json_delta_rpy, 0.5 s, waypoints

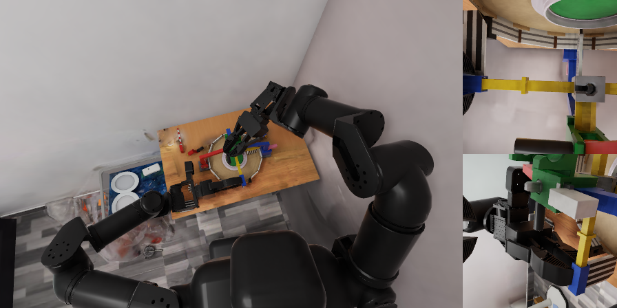R 392 32 237, -43 69 -57, -89 -44 14, 14. L 315 11 103, 11 -99 -3, 3 -3 100, 16. Camera 163 52 908, 31 -4 -95, -15 -99 -1

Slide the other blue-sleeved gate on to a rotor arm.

{"right": {"position": {"x": 0.2, "y": 0.0, "z": -0.1}, "rotation": {"roll": -0.1, "pitch": 0.1, "yaw": 0.0}, "grip": 0.16}, "left": {"position": {"x": 7.6, "y": 1.2, "z": 1.1}, "rotation": {"roll": -0.1, "pitch": 0.0, "yaw": 0.2}, "grip": 0.00}}
